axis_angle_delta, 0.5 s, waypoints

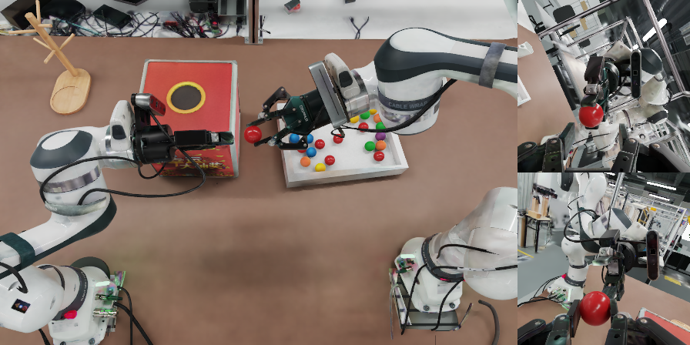R 244 -10 472, -22 94 -25, 91 29 30, 34. L 231 48 481, 2 -100 1, -39 0 92, 51. Camera -73 23 1027, 38 -5 -92, -9 -100 2

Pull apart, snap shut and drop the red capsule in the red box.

right position: -0.3 0.2 0.3; rotation: 0.85 -0.40 0.36 2.6; gripper: 0.0
left position: 0.7 -3.6 -0.7; rotation: 0.13 0.99 0.00 3.2; gripper: 5.2
